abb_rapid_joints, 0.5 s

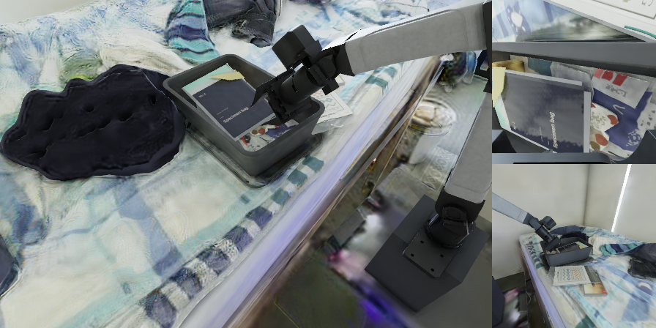R joints 8 101 67 -21 8 98, 452 80 128, 59 -6 -80, -80 4 -60, 49. Camera 63 497 612, 47 -45 -76, -69 -73 0
MoveAbsJ [7.7,100.9,67.5,-20.6,8.2,98.4], vmax, fine, tool0;
g_MoveTo 48.5;

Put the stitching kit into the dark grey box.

MoveAbsJ [6.6,105.6,75.1,-33.0,5.0,98.8], vmax, fine, tool0;
g_MoveTo 53.8;
